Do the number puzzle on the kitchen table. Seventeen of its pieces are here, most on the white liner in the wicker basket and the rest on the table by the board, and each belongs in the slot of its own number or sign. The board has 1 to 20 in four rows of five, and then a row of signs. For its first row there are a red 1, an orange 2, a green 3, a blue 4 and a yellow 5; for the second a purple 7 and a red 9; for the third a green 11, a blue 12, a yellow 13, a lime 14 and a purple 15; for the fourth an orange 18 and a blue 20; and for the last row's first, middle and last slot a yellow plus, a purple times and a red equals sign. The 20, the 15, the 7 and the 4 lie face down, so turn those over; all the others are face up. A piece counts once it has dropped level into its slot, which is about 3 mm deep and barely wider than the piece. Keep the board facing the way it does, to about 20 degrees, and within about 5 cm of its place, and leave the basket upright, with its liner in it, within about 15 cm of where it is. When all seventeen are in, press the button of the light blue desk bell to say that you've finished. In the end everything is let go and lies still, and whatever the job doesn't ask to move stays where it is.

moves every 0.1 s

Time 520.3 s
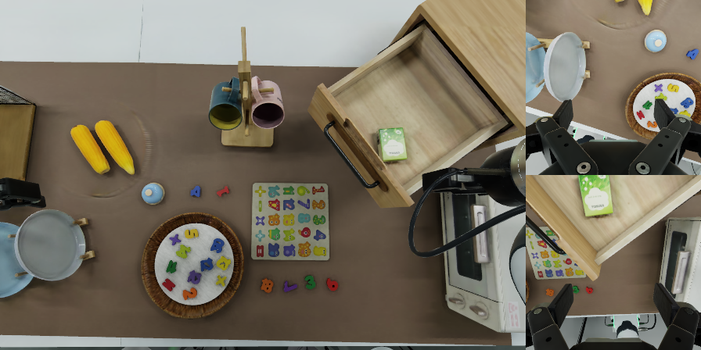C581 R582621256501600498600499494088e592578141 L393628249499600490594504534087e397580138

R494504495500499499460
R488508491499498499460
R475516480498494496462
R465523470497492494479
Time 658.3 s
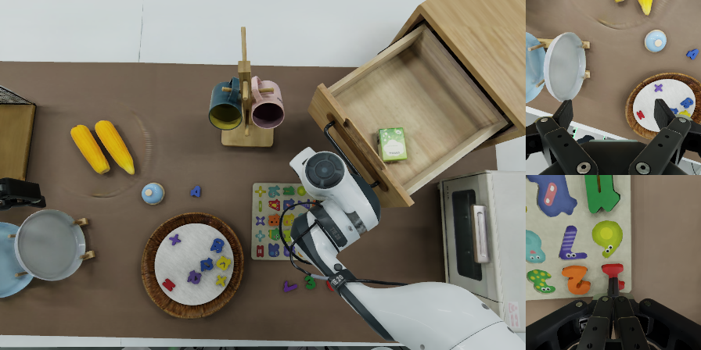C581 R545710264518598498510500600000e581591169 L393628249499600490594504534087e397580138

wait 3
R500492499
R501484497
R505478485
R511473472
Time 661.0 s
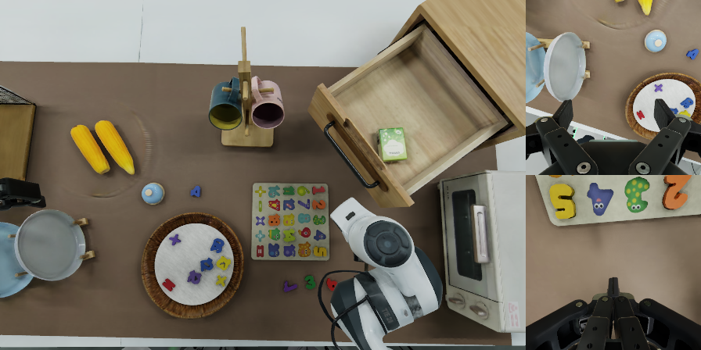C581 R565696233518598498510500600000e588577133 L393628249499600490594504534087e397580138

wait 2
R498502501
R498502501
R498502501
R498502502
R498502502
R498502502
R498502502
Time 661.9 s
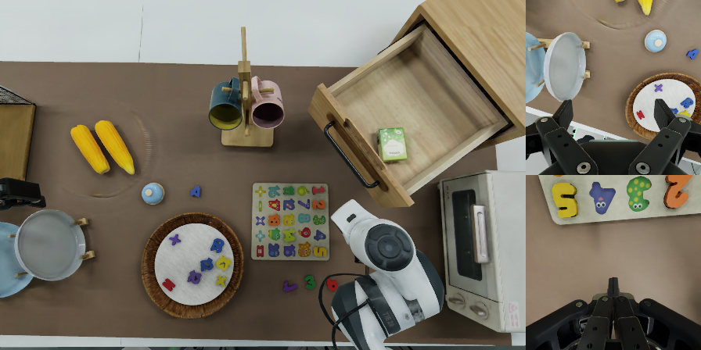C581 R565696232518598499510499600000e588577132 L393628249499600490594504534087e397580138

R499501502
R499500502
R499500502
R499499502
R499499502
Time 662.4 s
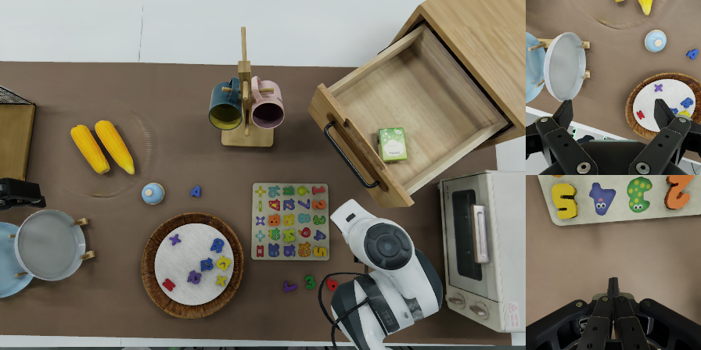C581 R565696232518598499510500600000e588577132 L393628249499600490594504534087e397580138

R500499501
R500499501
hold
hold
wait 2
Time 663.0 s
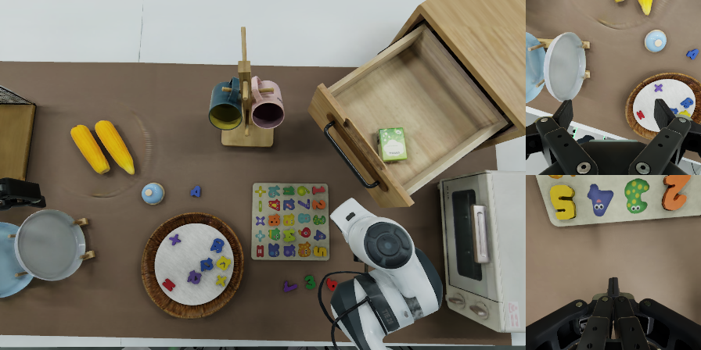C581 R565696233517598499510499600000e588577132 L393628249499600490594504534087e397580138

R493500496500501500536
R486500493500501501536
R470500487500501502534
R457500482500502504520
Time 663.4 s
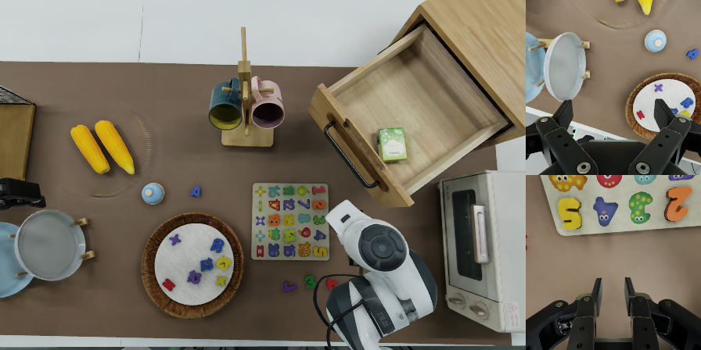C581 R560696231516599498510500600032e587577132 L393628249499600490594504534087e397580138

R440501476501503507507
R430500473502504509500
R424500471503504511500
R423500470504505513500
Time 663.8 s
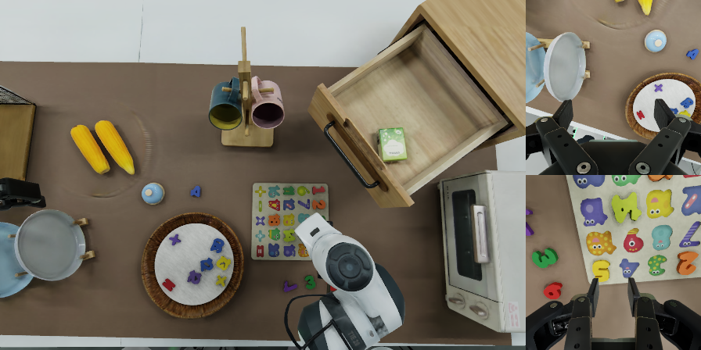C581 R537697224505600499512500599036e585577131 L393628249499600490594504534087e397580138

R424501470504505514500
R427502469504506514500
R432504470503505513500
R436505472503505513500
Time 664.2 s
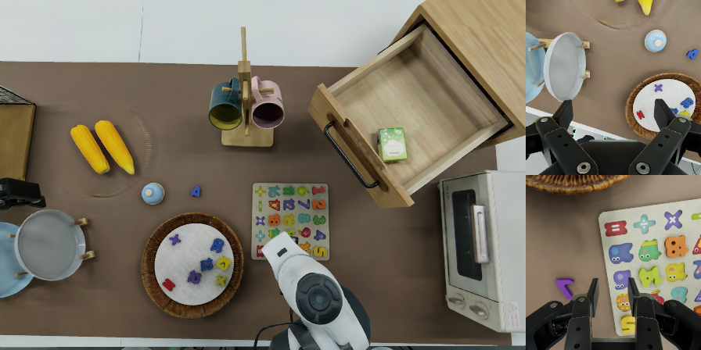C581 R512696216490599502516499599036e583577130 L393628249499600490594504534087e397580138

R442505475502505511500
R446505477502505510500
R452505480501504508500
R455504482501503507500
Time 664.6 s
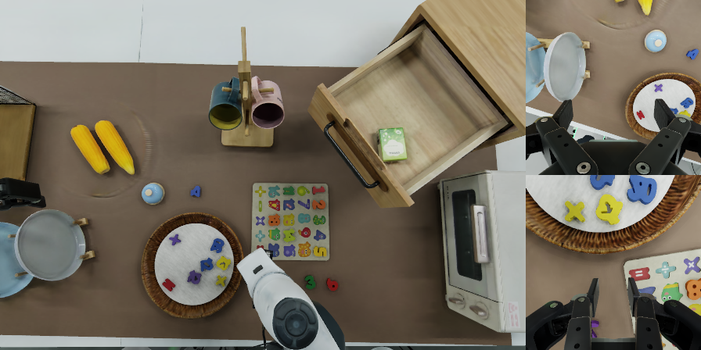C581 R495697209480598504518499598036e580577131 L393628249499600490594504534087e397580138

R460503486501503505500
R464502488501503505500
R469502491500502504500
R474502493500502503500
